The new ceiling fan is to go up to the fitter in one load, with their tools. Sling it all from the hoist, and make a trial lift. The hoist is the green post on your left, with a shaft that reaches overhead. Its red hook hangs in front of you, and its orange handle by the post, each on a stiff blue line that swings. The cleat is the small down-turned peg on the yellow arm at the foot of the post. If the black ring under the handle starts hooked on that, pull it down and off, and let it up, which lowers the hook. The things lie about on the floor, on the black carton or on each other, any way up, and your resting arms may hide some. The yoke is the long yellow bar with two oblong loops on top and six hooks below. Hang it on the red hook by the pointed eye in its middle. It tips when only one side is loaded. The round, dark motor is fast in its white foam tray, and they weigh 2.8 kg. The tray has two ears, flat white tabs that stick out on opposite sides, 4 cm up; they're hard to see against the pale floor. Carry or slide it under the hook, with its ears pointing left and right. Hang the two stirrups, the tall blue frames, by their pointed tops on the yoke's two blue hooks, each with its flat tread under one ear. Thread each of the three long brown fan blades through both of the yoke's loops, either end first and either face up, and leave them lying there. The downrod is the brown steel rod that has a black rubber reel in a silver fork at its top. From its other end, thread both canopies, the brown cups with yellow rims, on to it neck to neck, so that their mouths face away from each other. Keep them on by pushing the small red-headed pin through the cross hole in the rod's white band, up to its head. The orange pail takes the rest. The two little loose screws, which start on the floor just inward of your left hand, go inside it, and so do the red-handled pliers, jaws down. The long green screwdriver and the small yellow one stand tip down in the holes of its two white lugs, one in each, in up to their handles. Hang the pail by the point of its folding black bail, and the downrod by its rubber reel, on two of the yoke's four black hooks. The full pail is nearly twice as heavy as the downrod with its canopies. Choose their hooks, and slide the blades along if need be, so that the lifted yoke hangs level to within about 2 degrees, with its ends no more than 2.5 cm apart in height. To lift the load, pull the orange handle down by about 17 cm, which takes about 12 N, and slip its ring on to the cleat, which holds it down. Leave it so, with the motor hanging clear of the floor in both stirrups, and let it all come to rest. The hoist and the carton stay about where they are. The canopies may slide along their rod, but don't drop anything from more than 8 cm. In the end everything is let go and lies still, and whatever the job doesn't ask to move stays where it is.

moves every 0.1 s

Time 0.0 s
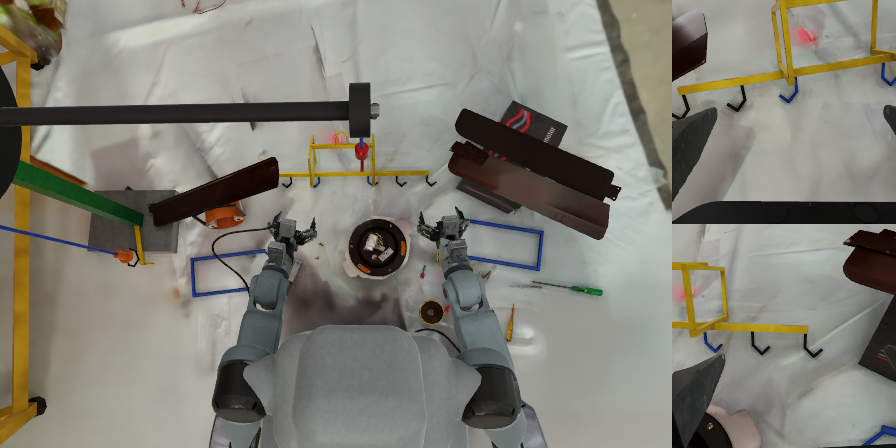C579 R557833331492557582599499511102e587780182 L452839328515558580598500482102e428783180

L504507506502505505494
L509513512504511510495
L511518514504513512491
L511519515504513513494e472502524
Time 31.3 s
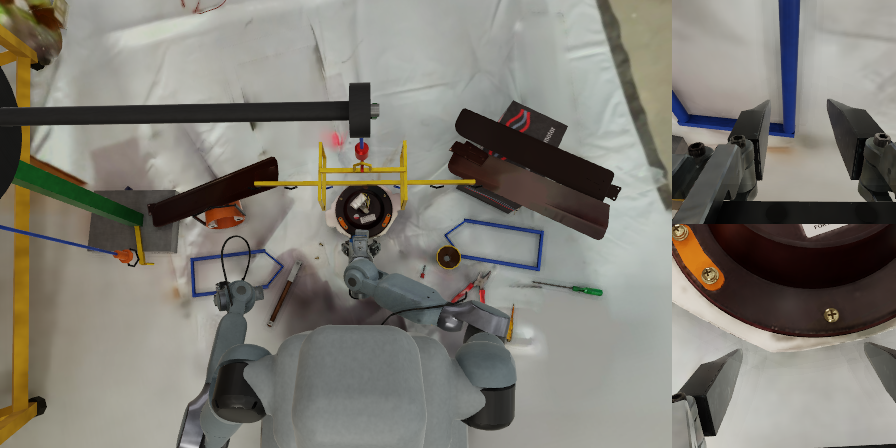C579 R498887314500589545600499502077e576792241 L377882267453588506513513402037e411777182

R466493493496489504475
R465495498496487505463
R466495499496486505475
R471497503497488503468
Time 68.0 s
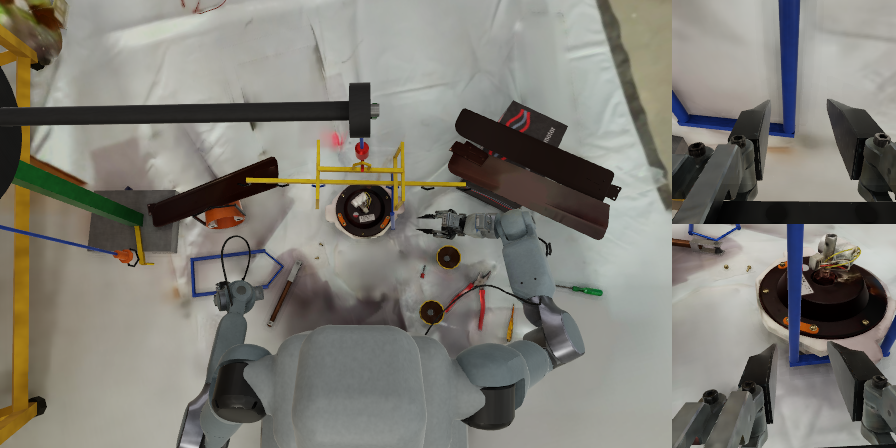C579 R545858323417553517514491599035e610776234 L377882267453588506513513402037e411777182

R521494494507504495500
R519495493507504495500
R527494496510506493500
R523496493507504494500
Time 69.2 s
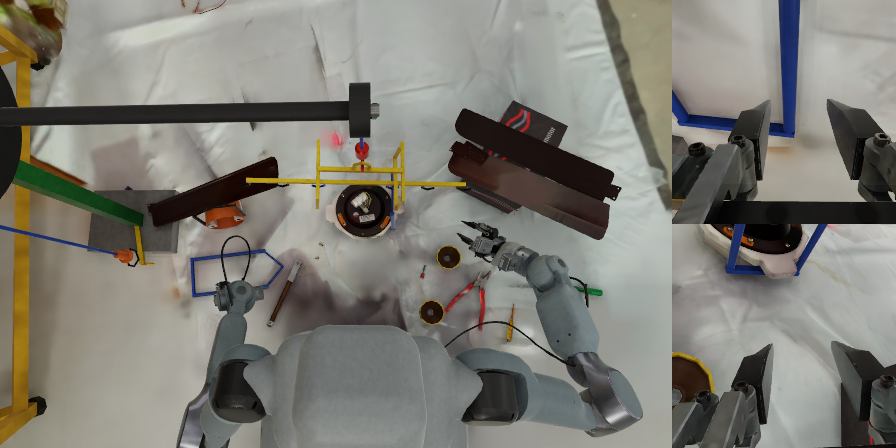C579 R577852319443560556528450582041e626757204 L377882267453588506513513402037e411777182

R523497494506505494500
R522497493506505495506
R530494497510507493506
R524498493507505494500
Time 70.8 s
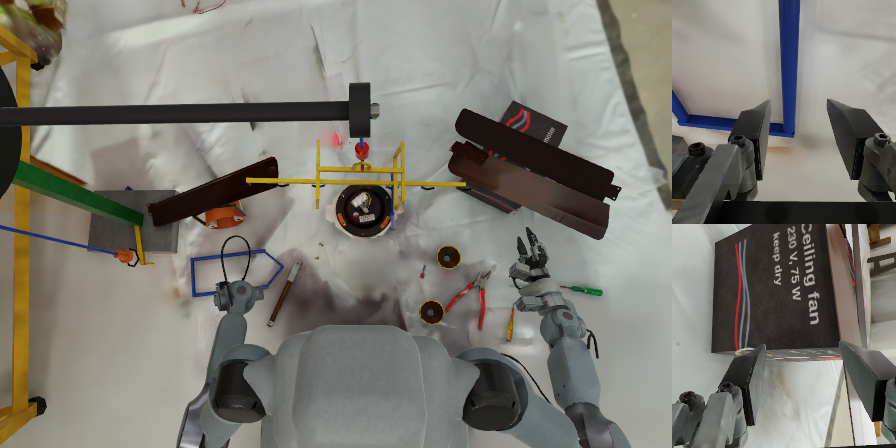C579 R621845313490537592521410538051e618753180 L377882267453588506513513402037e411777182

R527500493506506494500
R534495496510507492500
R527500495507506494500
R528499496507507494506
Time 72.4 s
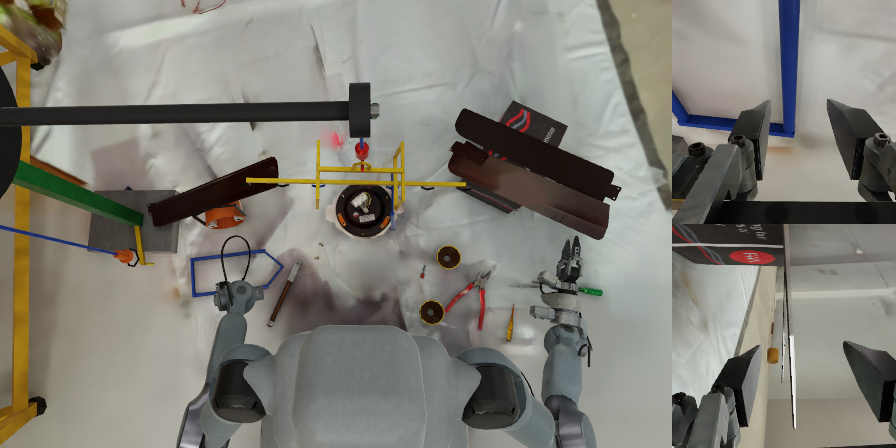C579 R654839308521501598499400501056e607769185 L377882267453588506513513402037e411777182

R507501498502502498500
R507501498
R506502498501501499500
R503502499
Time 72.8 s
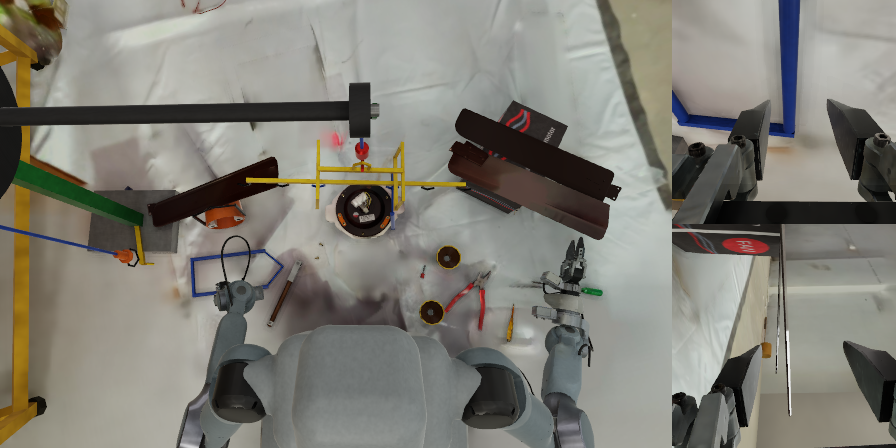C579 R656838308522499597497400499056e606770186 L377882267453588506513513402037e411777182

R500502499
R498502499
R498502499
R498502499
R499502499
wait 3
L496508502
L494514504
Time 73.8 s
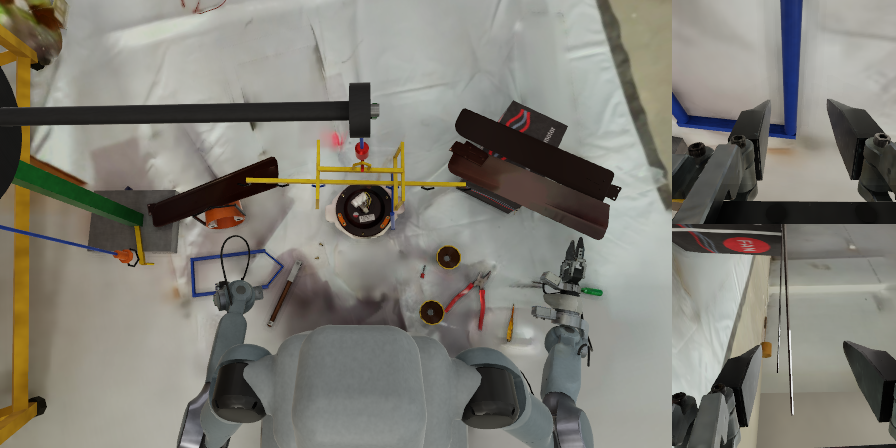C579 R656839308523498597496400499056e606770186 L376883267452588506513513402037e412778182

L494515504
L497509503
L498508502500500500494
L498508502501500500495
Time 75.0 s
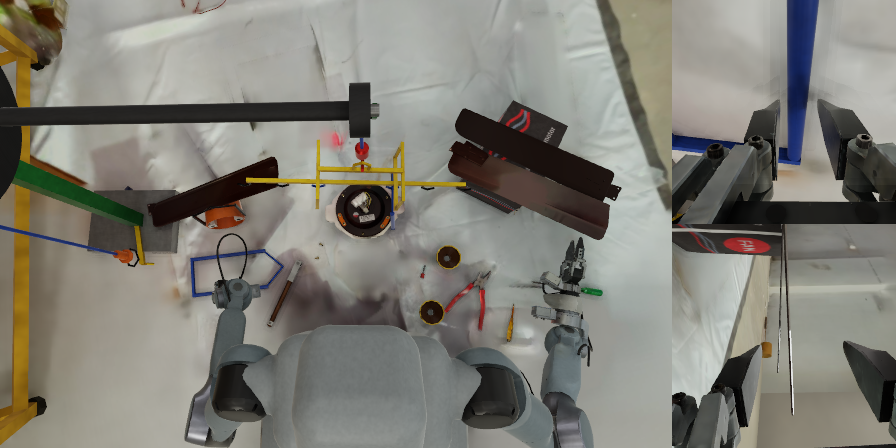C579 R656839308523499597497400499056e606770186 L372892269453588506513513402025e414781187

L500500501500500500475
L500500501500500500486
L500500501500500500488
L500500501500500500488
L500500501500500500488
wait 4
L501486501
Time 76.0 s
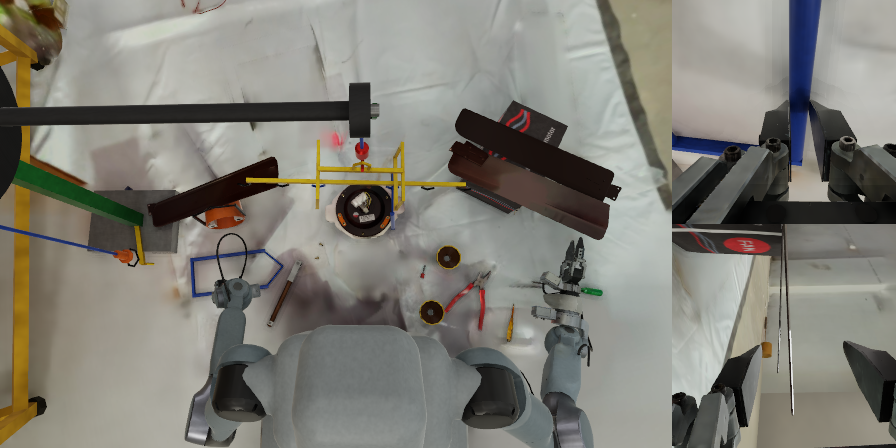C579 R656839308523499597497400499056e606770186 L373891269453588505513513402013e414781187

L502473501
L507470506502502496490
L514475509502503491490
L521481512502503487490
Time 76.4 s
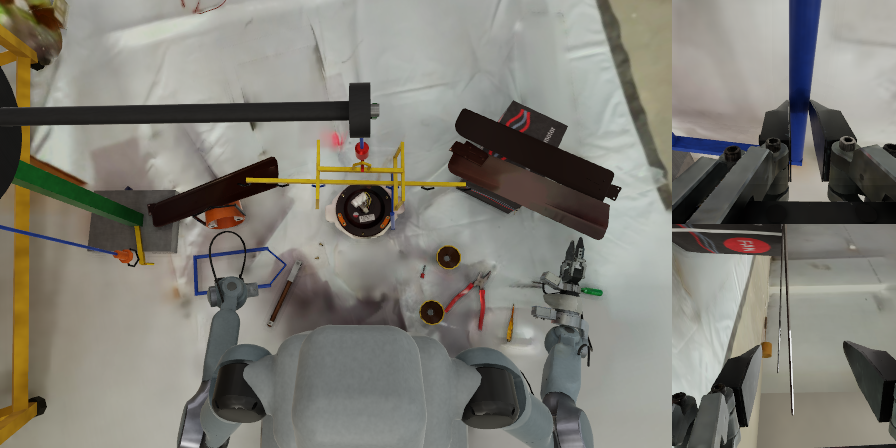C579 R656839308523499597497400499056e606770186 L378882271462592507512512401013e411778183

L524484515503503485490
L527486516503504484490
L527487515502504484490
L528487516502504484490
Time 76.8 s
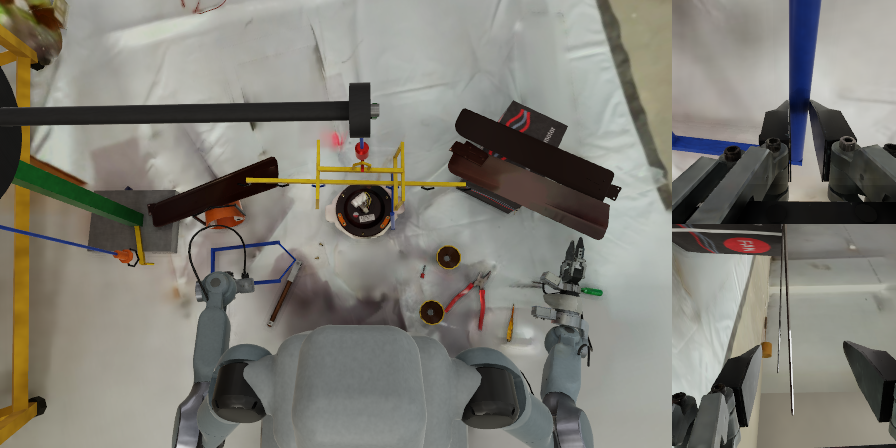C579 R656839308523499597497400499056e606770186 L391878276487599510510511401013e408776183

L527487518503504484490e487496506
L514491512502502491490e488495505
L513492511501502491490
L525491515501502486490
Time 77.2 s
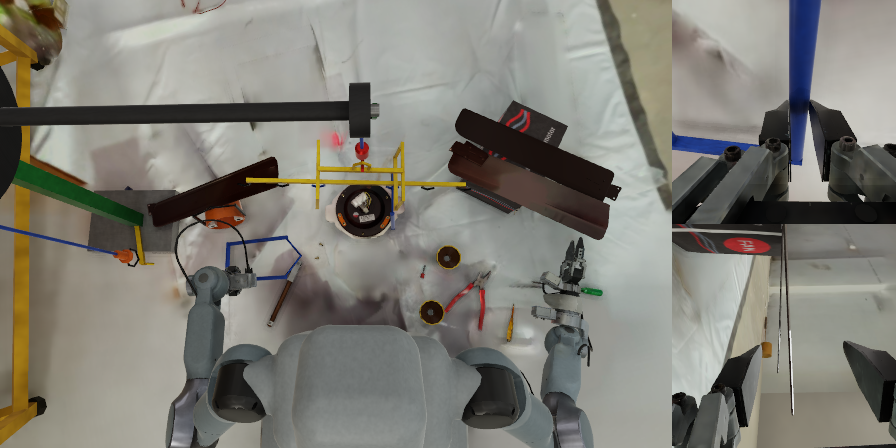C579 R656839308523499597497400499056e606770186 L401875281506599511508511401013e405776185

L514492514502501491490
L514492515502501491490
L524491517501502486490e487499514
L516492516501501490490e484496513
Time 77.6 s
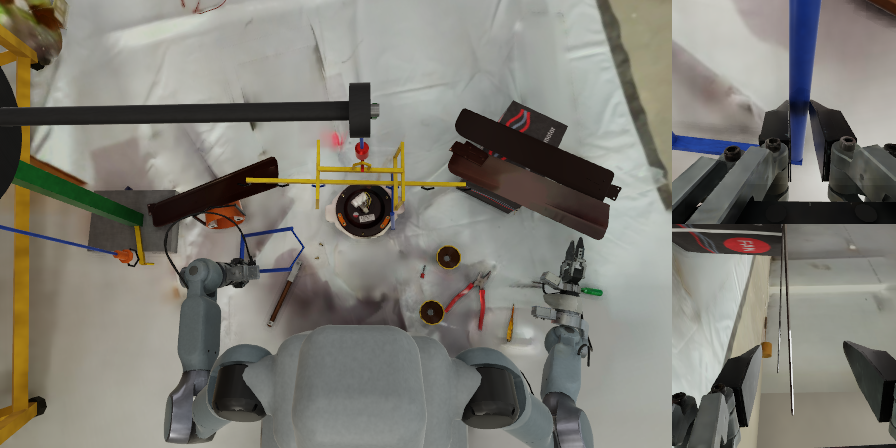C579 R656839308523499597497400499056e606770186 L410872287523596513508511401013e403777190

L514494514501501491490
L525493517501501486490
L519493517501501489490
L519494518500500490490e487498518
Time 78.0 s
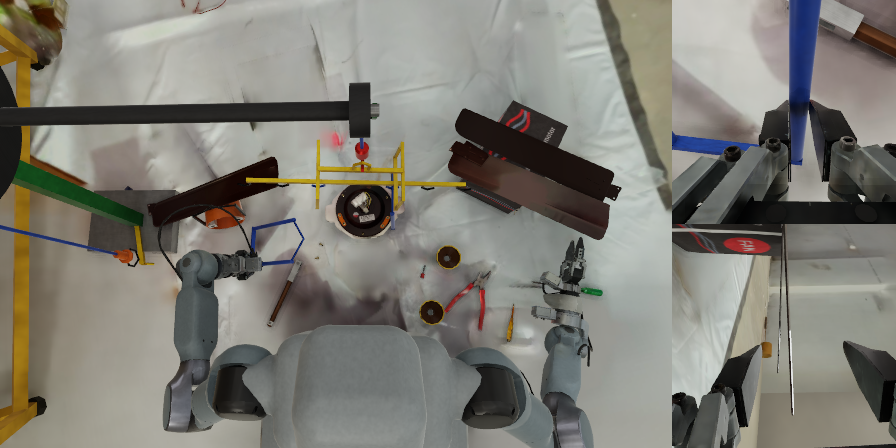C579 R656839308523499597497400499056e606770186 L419869293539591513508510401013e401778196

L526493519500500487490e485497521
L518494517500500490490
L519495518500500490490
L524493522500500487490e494502524
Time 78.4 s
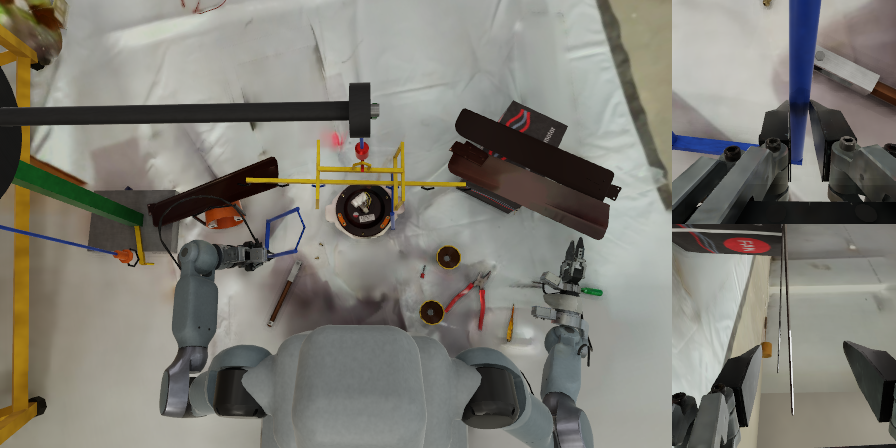C579 R656839308523499597497400499056e606770186 L429867300554583512509508401013e399779204

L522493521500500488490e490499523
L518495520500500490490
L523493523500499488490
L524493523500499488490e498502525
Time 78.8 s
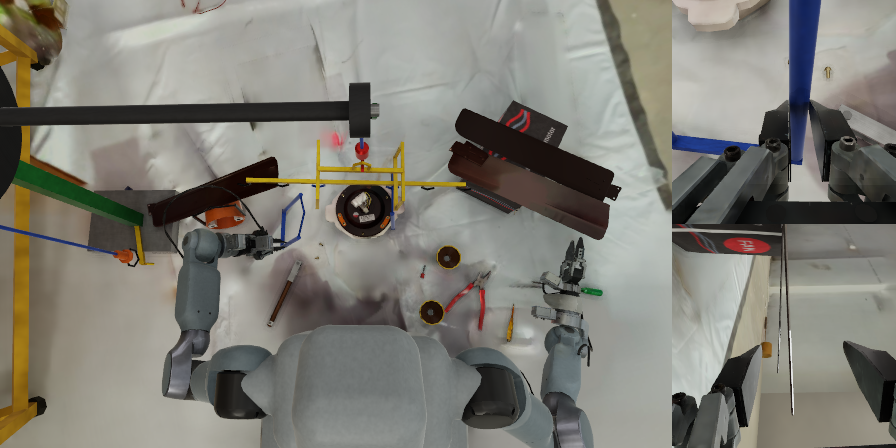C579 R656839308523499597497400499056e606770186 L440864309568572512511506401013e399780214

L522493523500499488490e495499526
L520495520499500489490
L520495520499499489490
L513497513500499493490
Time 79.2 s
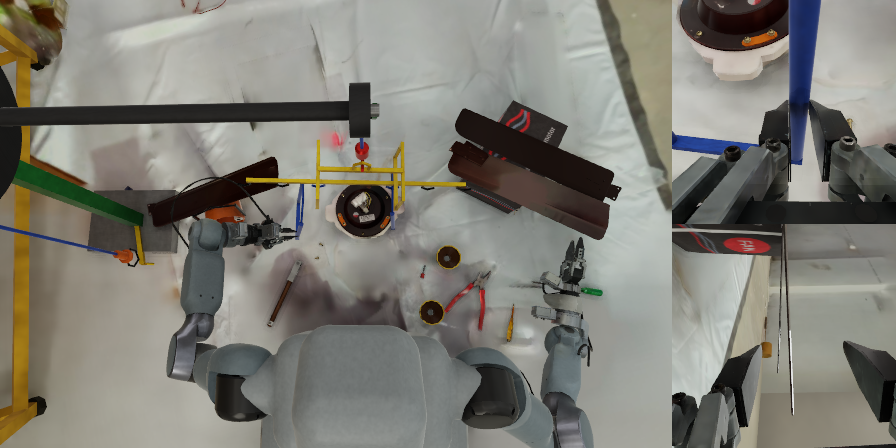C579 R656839308523499597497400499056e606770186 L448862316578562512512504401013e400782223

L509497511500499495490e493495514
L510496511500500494490e490493516
L508498509499501495490
L507499508499500496490
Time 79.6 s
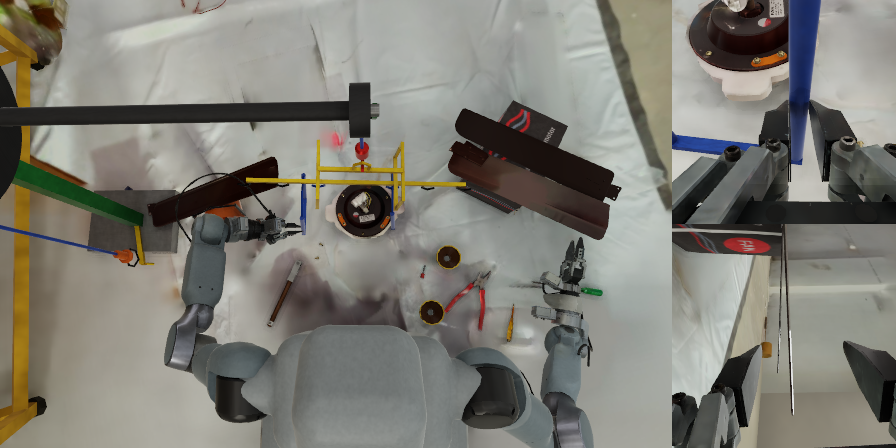C579 R656839308523499597497400499056e606770186 L453860320583555511512502401013e399781229

L507498507500499496490
L507497506500499496490e494495508
L505498505e491493508
L503499504500501499490
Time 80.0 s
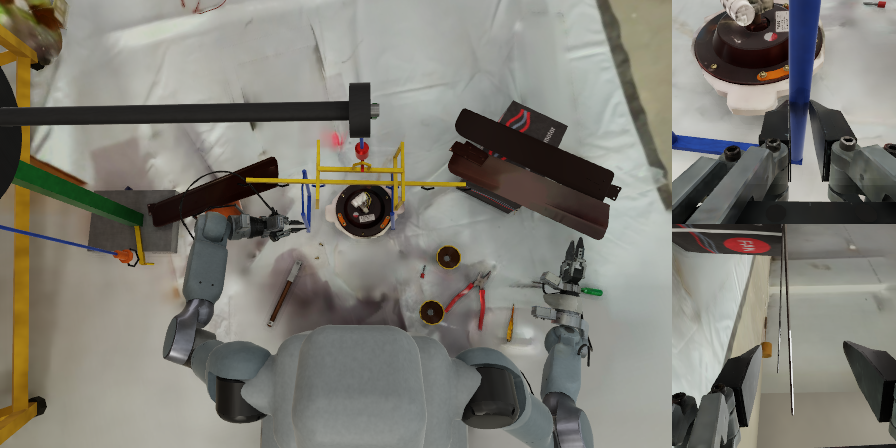C579 R656839308523499597497400499056e606770186 L456860322585552512513501401013e398780232

L504498506500500497490
L504498505
L502499502e495496504
Le494495502
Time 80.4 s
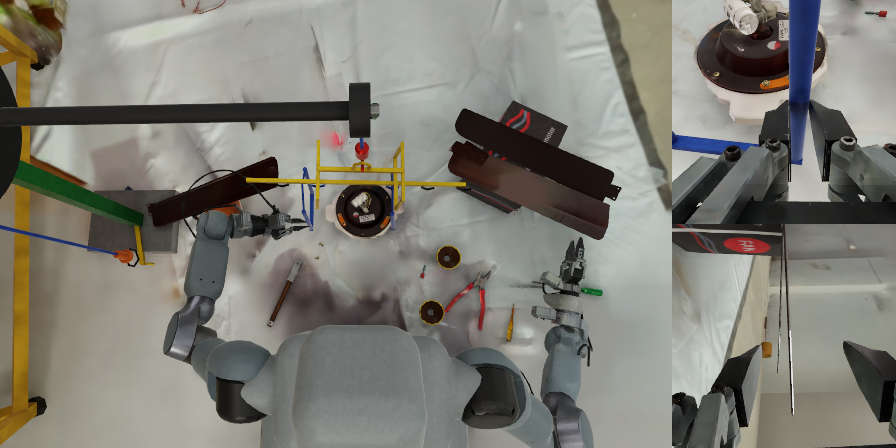C579 R656839308523499597497400499056e606770186 L457859323586550512513500401013e399780234

hold
L499499502
L499499502
hold
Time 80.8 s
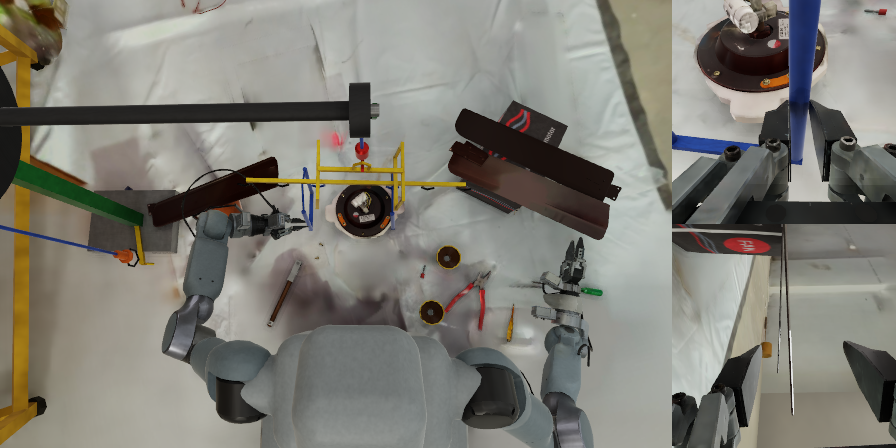C579 R656839308523499597497400499056e606770186 L457859323586550512513500401013e398779234

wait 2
L508499500
L515498500
L519501498500500502490
L520505498499500504490
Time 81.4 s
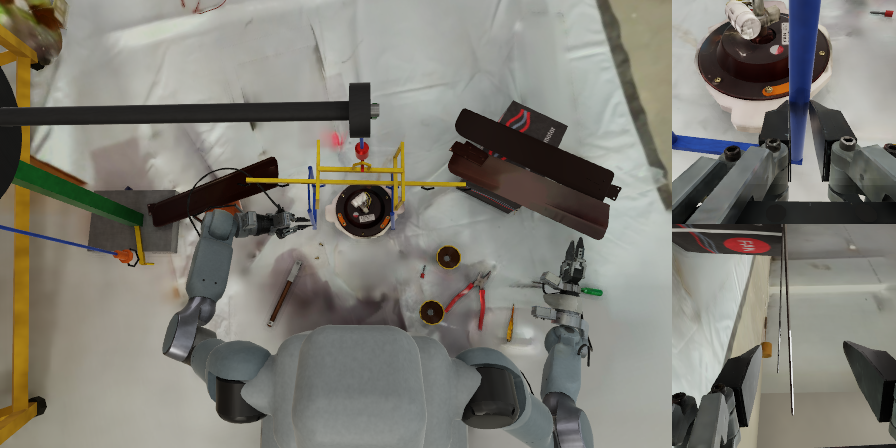C579 R656839308523499597497400499056e606770186 L460859324585551513514501401013e398780233

L514509497e499499501
L508512498e500499505
L502517498
L501516500500500499490
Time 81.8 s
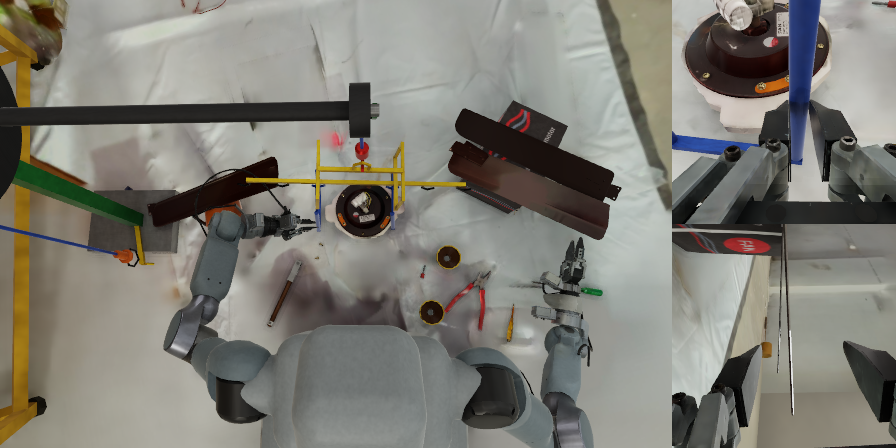C579 R656839308523499597497400499056e606770186 L464864324584552512514501401013e399780235

L510510500500500496490
L513505500500500494490
L514503500500500494490
L508502500499500497490
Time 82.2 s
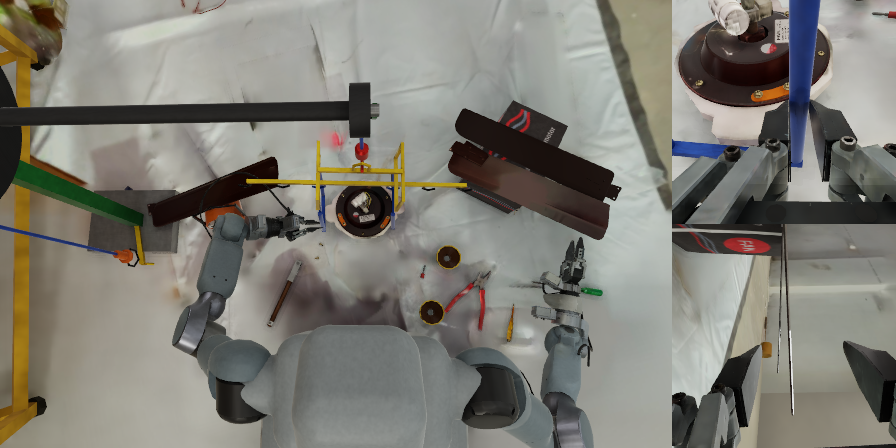C579 R656839308523499597497400499056e606770186 L468867324587547512514500401013e403782237

L509500499500500497490
L508500500500500497490
L509501500500500496490
L509500501500500496490
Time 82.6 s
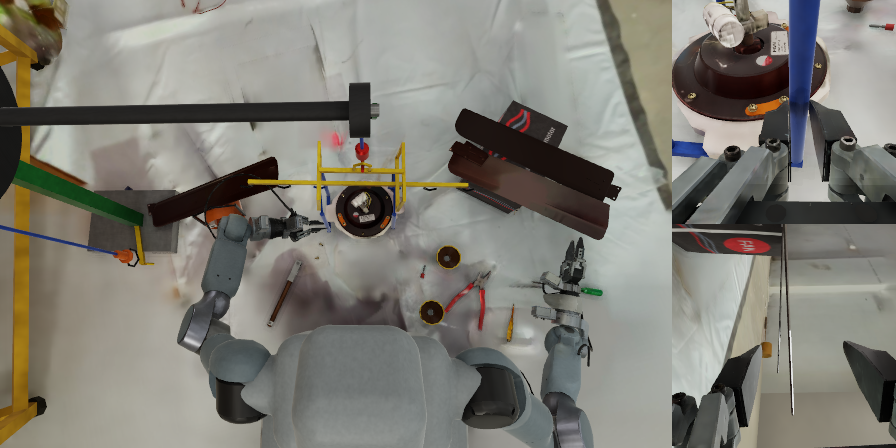C579 R656839308523499597497400499056e606770186 L471867323589543512514500401013e406783238

L508501501500500497490e501499507
L507501500500500497490e500499506
L503501499
hold
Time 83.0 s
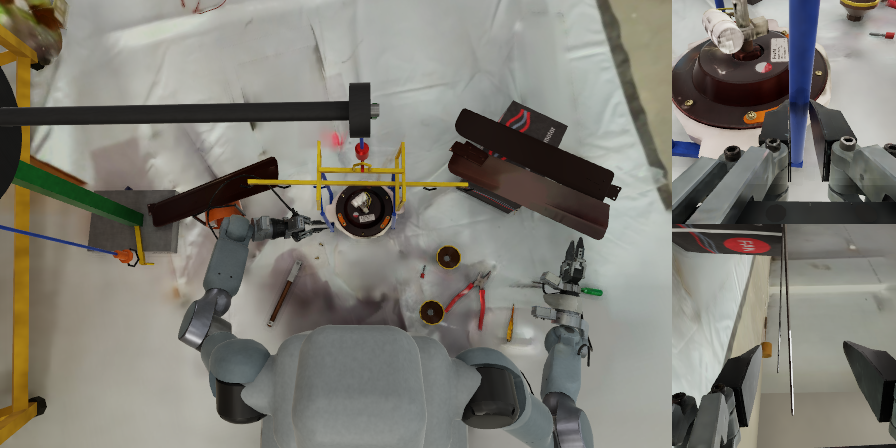C579 R656839308523499597497400499056e606770186 L473867324591540512514499401013e406783240

hold
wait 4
L500500500500500500523
L500500500500500500523
L500500500500500500519
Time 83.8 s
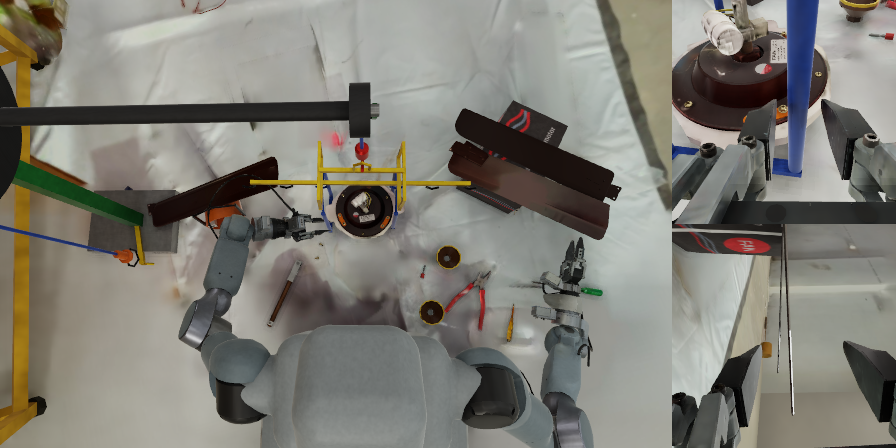C579 R656839308523499597497400499056e606770186 L474867324591540512514499401032e406783240

L500501500500500500505
L500501500
L500500499
hold
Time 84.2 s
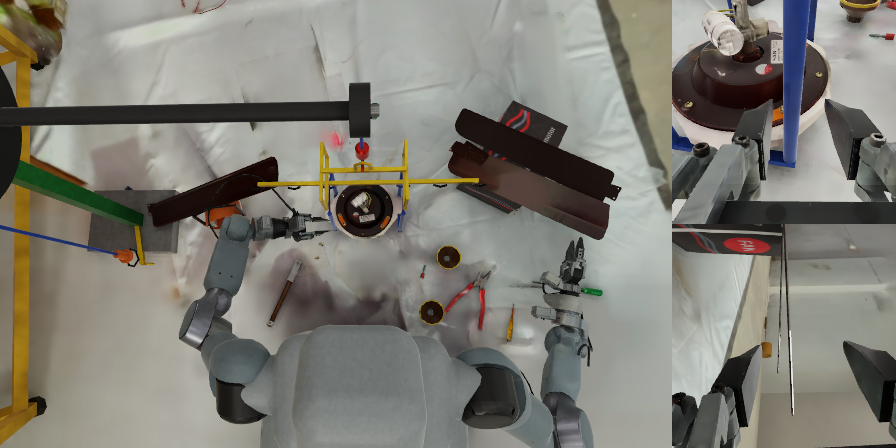C579 R656839308523499597497400499056e606770186 L474867324591540512514499401034e406783240

hold
hold
hold
L499501499
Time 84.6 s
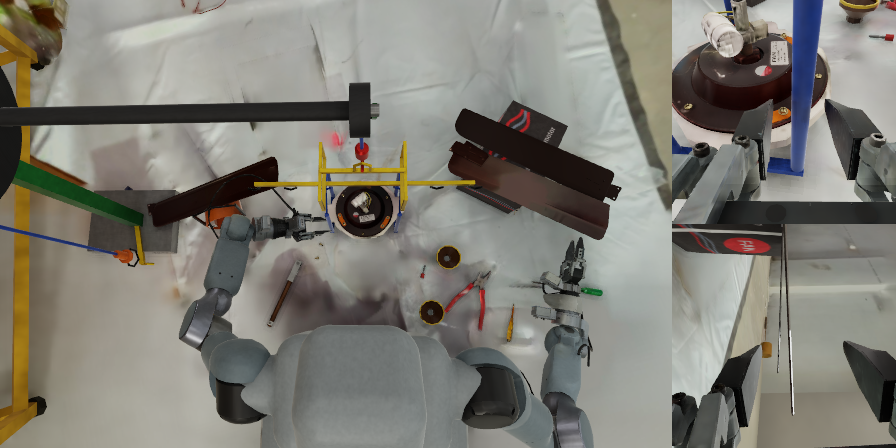C579 R656839308523499597497400499056e606770186 L474867324591540512514499401034e406783240

hold
hold
hold
hold
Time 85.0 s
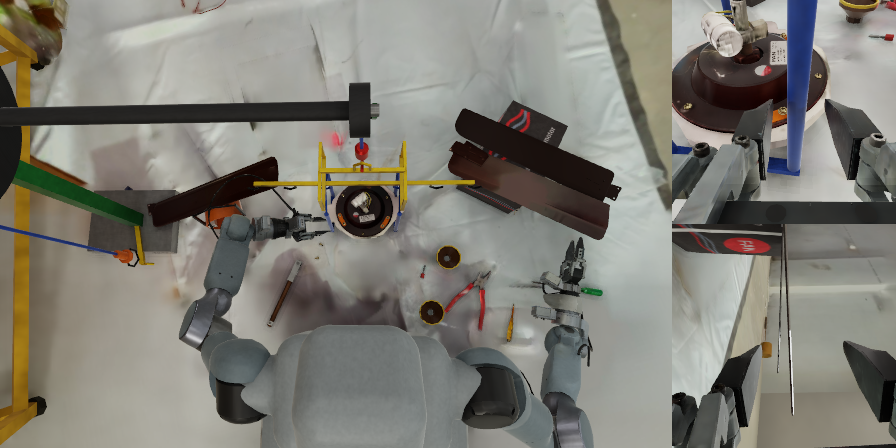C579 R656839308523499597497400499056e606770186 L474867324591540512514499401034e406783240

hold
hold
hold
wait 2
L488495493
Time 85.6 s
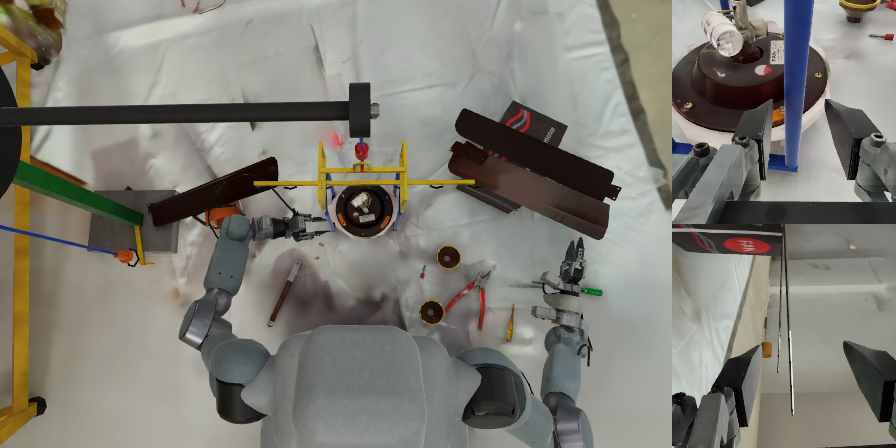C579 R656839308523499597497400499056e606770186 L473866323591540512514499401034e406783239

L476489487
L476490489
L478490490501499502500
L474490489503498503500
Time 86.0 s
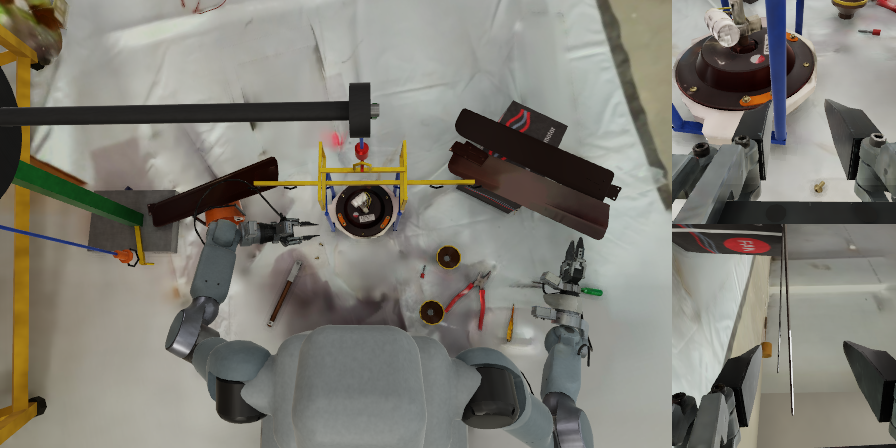C579 R656839308523499597497400499056e606770186 L465863319590541513514499401034e400780234

L474492490503498502500
L475495493504496504500
L470498495506494507500e479483475
L466499492507494508500e479482474
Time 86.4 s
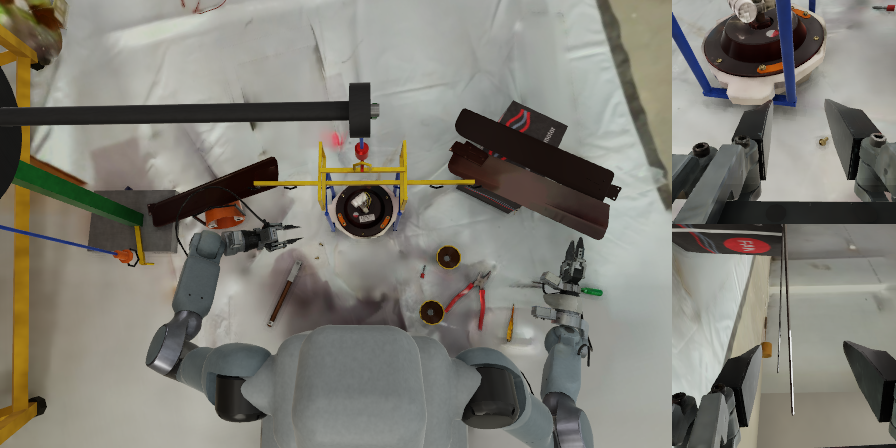C579 R656839308523499597497400499056e606770186 L449861317585547524522508403034e390774224

L468499492507495508500
L468499492507494508500
L467498493508494508500
L468499492507494508506
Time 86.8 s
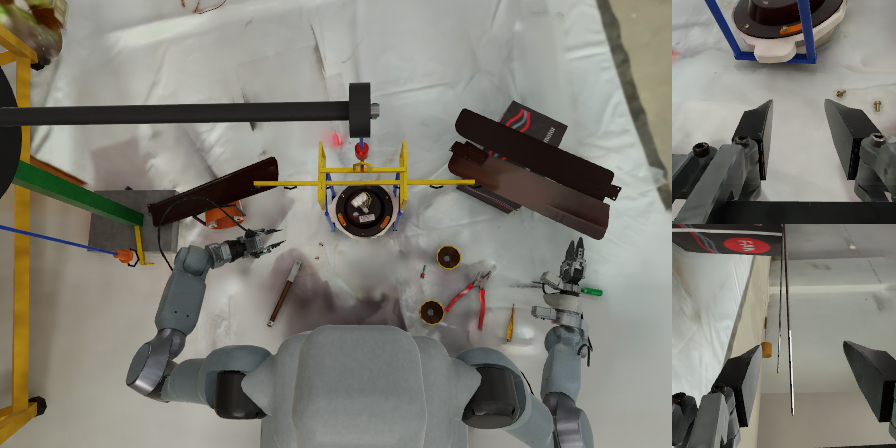C579 R656839308523499597497400499056e606770186 L435861315576553537529522407035e384767214

L467499493507494508506
L467499493507494508500
L467500494507494508500
L466500495507494508500
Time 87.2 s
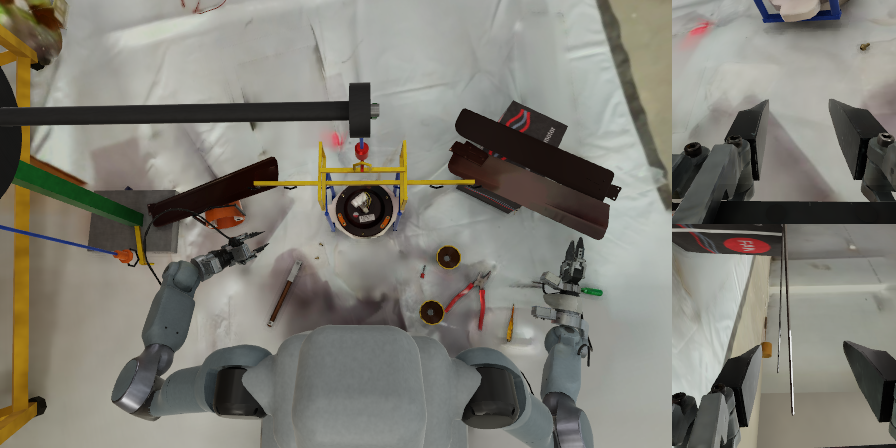C579 R656839308523499597497400499056e606770186 L420861313566557549534536413039e380760206

L465500496507493508500
L465500496507493508500e502494482
L466501496507494508500e503497483
L466501499507493507500
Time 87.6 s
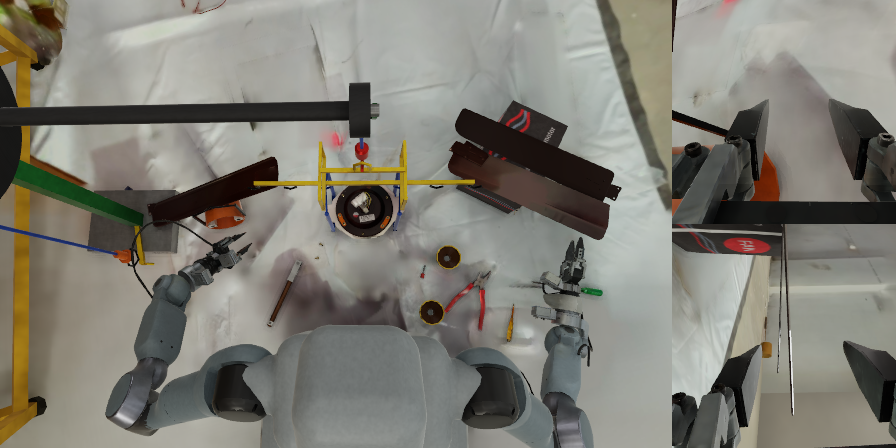C579 R656839308523499597497400499056e606770186 L405861313554558561537549421039e380757199

L465502499506493507500
L464503499506493508500
L463502500507493508500
L478502499504495504500
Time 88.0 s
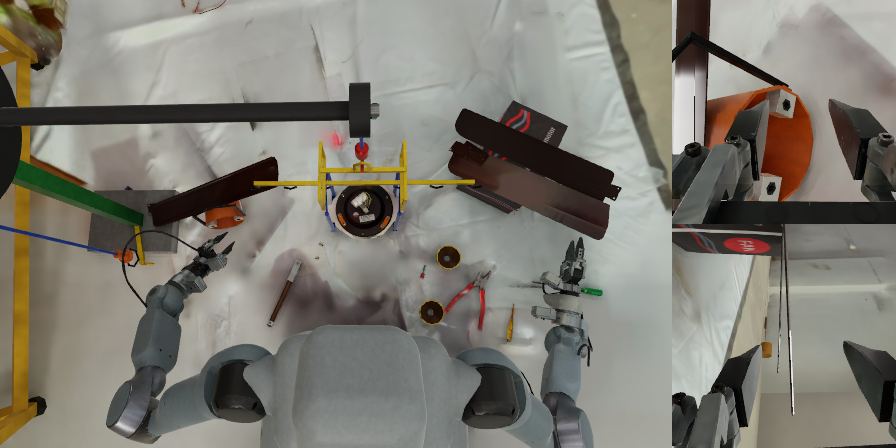C579 R656839308523499597497400499056e606770186 L391862313541557571538560430039e381757195

L478503500504495504506
L470502503506494507506
L463504501506493508500e501502500
L477503500504496505500e498499502
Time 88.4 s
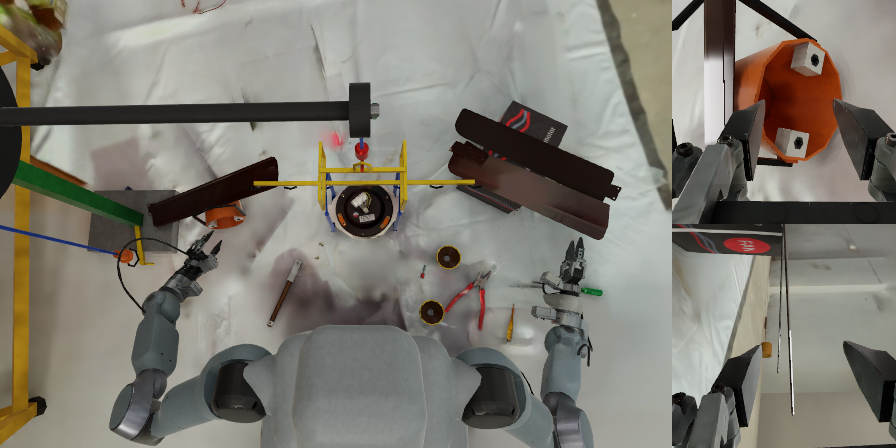C579 R656839308523499597497400499056e606770186 L380862314531554579538569438045e383759194

L478505500503496505500
L470503506506494507500
L464504506507493508500
L476503504504495504500
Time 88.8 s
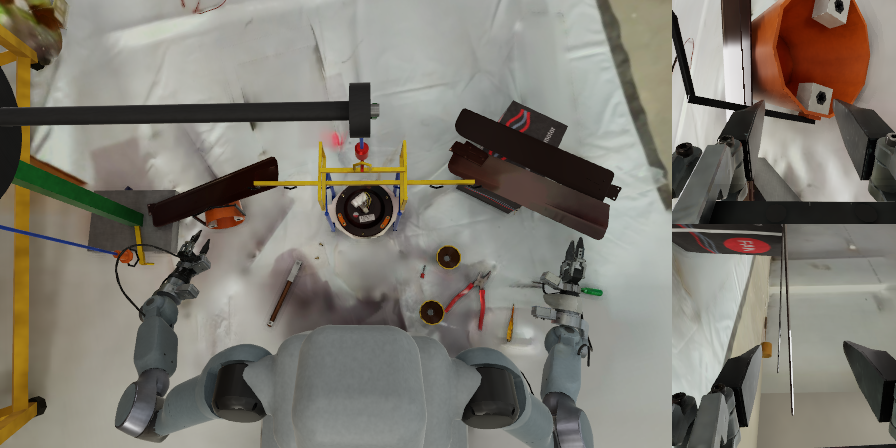C579 R656839308523499597497400499056e606770186 L368864316520550584535576446045e384761195

L475502504504495505500
L468501506506494507500e501507510
L465504505506493507500e502508513
L477505503503496505500
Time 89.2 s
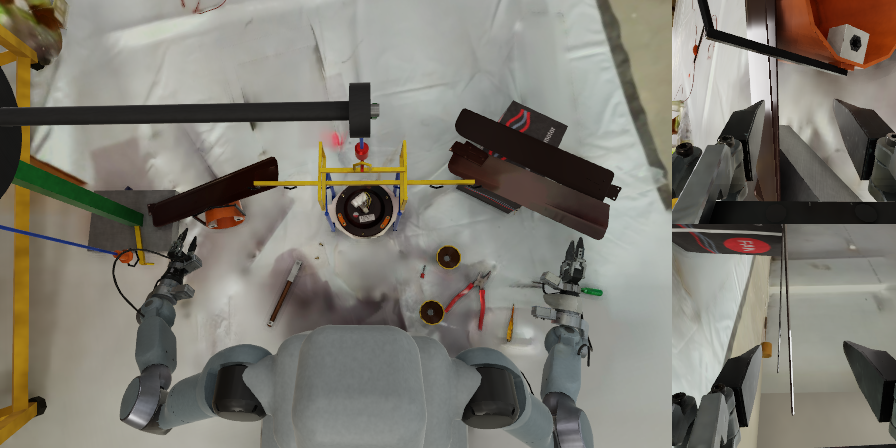C579 R656839308523499597497400499056e606770186 L357864318509545589532583455045e385764199

L481503503503497504505
L483502503504497504505
L483503503503496503500
L487503503502497502500
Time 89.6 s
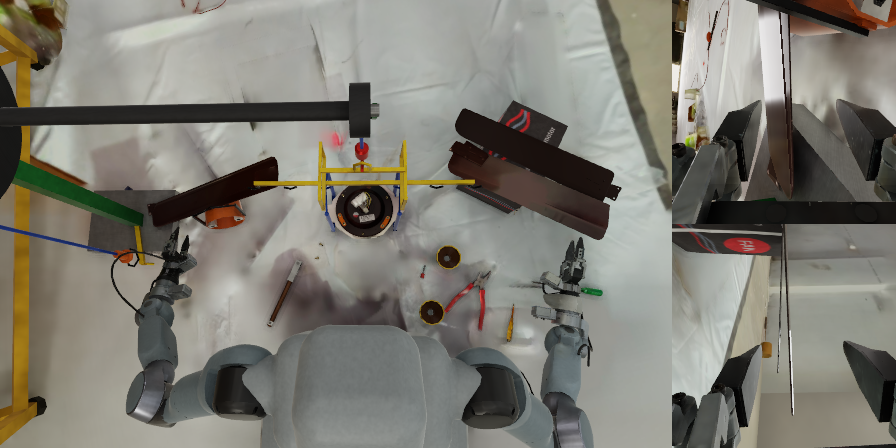C579 R656839308523499597497400499056e606770186 L349864319503541591530587460049e386767202

L489502503502498502500
L492502502502498502500
L494502502e498500507
L495502502501499501500e497499507
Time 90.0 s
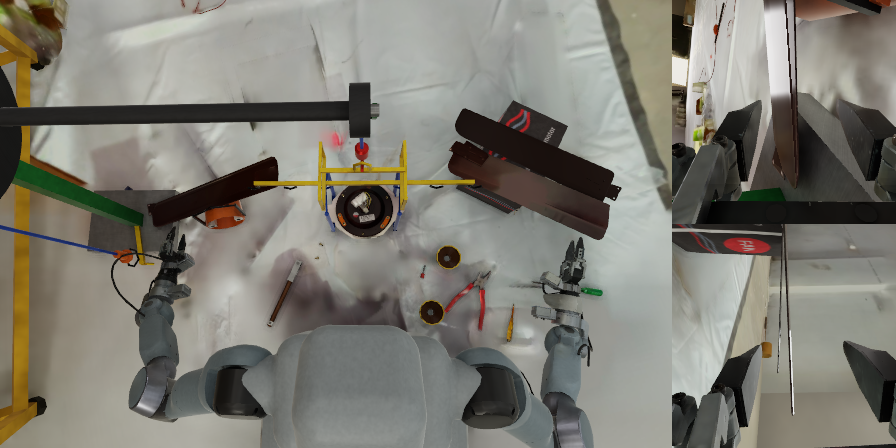C579 R656839308523499597497400499056e606770186 L346865319500539592529588463049e387768204

L493500502501499502500
L493501502502498502500
L496501502
L500502501
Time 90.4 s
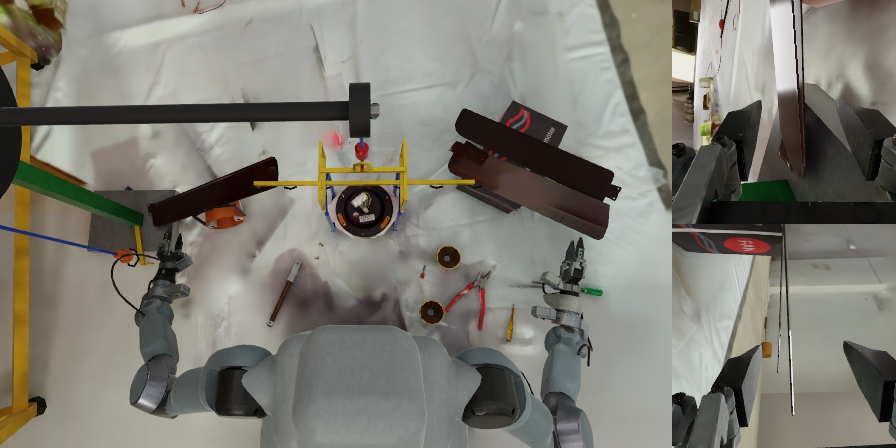C579 R656839308523499597497400499056e606770186 L343865320497537593527590465049e387769206

hold
L502500502
L502500502
L502500501
L502500501
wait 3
R503501515
R507503529
R505500524
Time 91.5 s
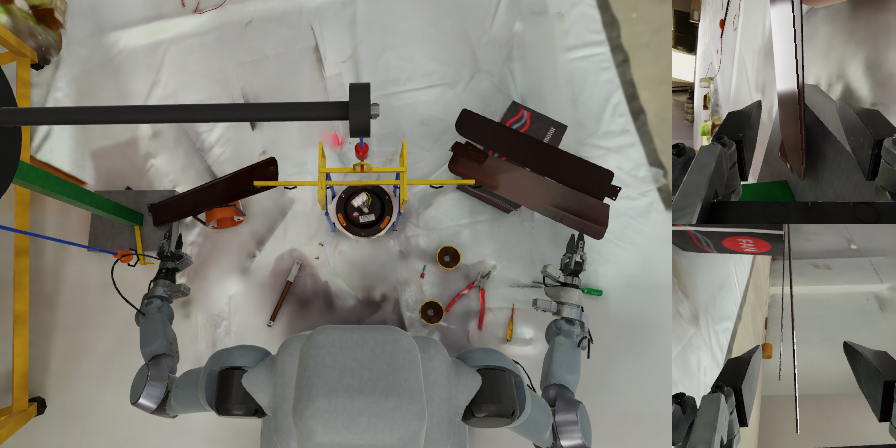C579 R657840313523499597497400499056e607772191 L343865320497537593528590465049e387769206

R506501520
R505504520
R505501523
R504501513
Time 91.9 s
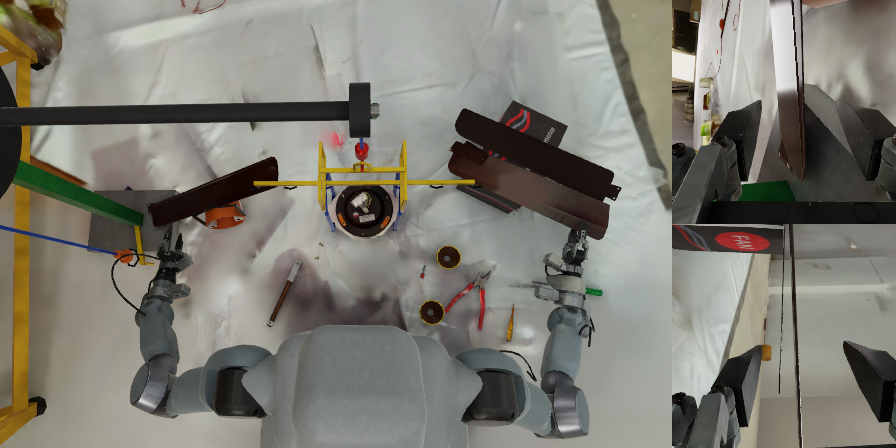C579 R660840322523498597497400499056e607775198 L344865320497537593528590465049e387769206

R503502510
R503502511
R502500512
R502500510
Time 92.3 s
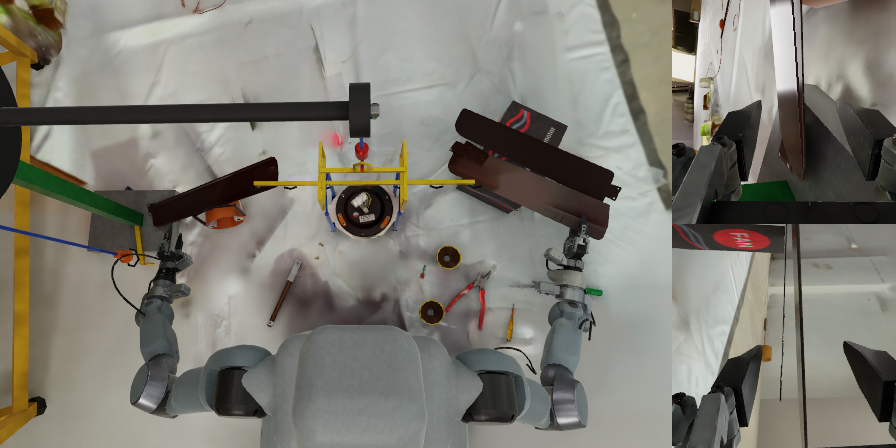C579 R661841325523498597497400499056e607776202 L344865320497537593528590465049e387769206

R502500506
R502500506
R501500507
R501500508
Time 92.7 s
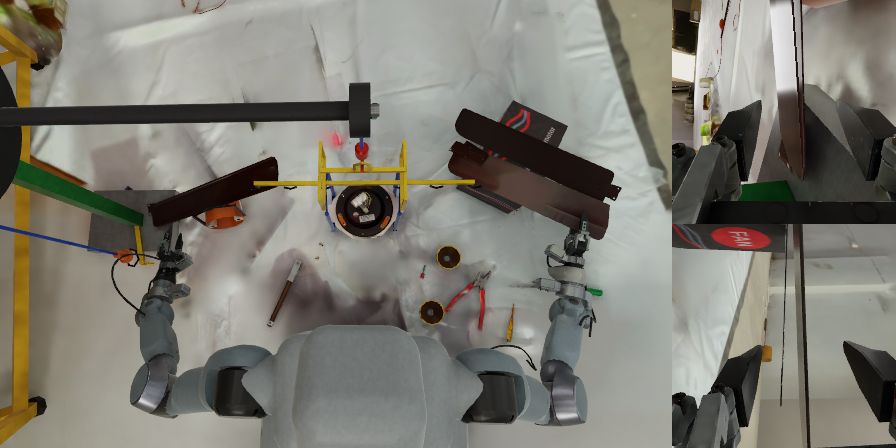C579 R662841328523498597497400499056e607776204 L344865320497537593528590465049e387769206

R501500507
R501500504500500500460
R500500502500500500460
R500500501500500500460
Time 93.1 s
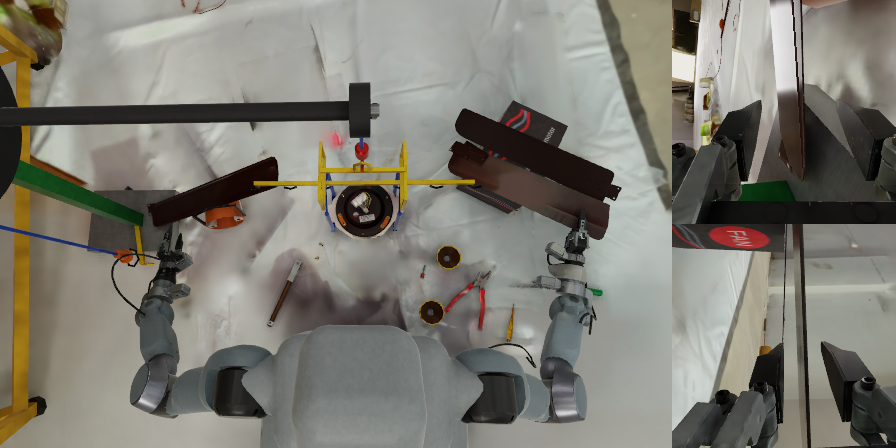C579 R662841329523498597497400499027e607777205 L344865320497537593528590465049e387769206

R500500501500500500474
R500500501500500500487
hold
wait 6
R500487500
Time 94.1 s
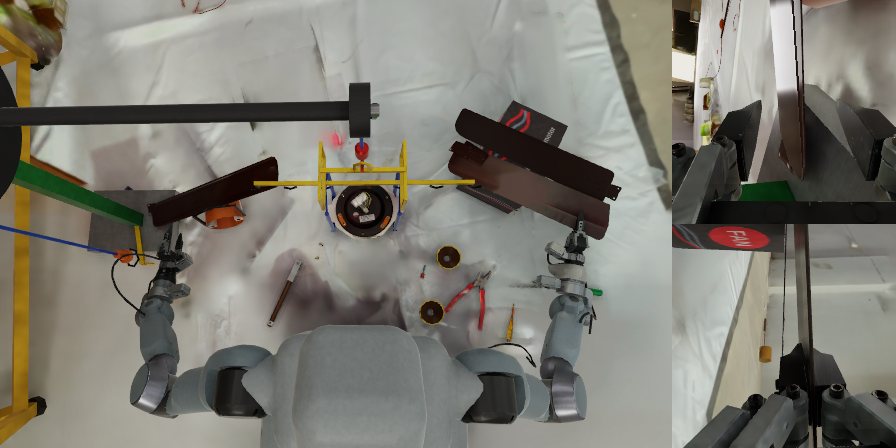C579 R662841329523499597497400500003e608776204 L344865320497537593528590465049e387769206

R500475500
R499462500
R497456503502498500499
R494449505502496500499
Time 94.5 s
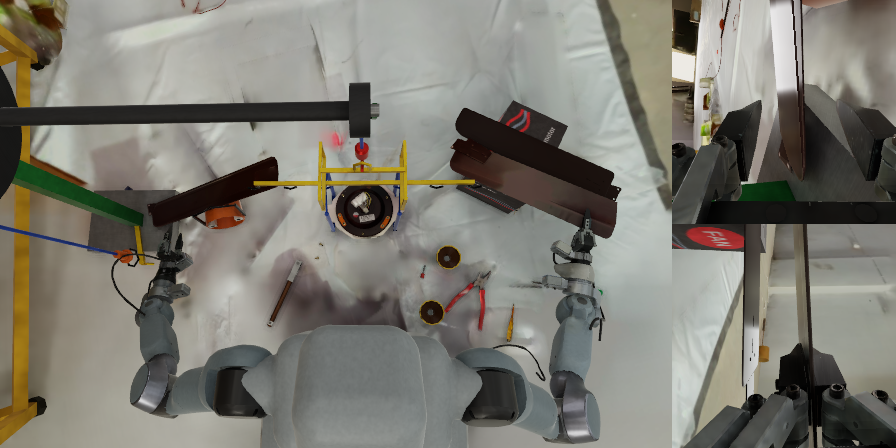C579 R662829329522501598497400501003e612770195 L344865320497537593528590465049e387769206

R494445506502495500499
R492441506502494500499
R490439507502494500499
R488439506502493501499
